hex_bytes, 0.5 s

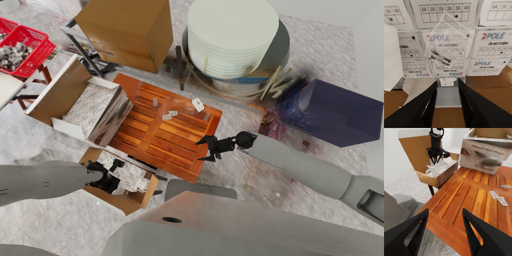R 30 706 154, -90 43 -12, -13 1 99, 69. L -381 782 6, -9 97 -20, 91 0 -42, 41. Base. Head 9 69. Camera 873, 0 93 36, 100 0 0

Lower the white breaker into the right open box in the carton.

80080080080080080037880781A6057F47E57FA882800800800800800
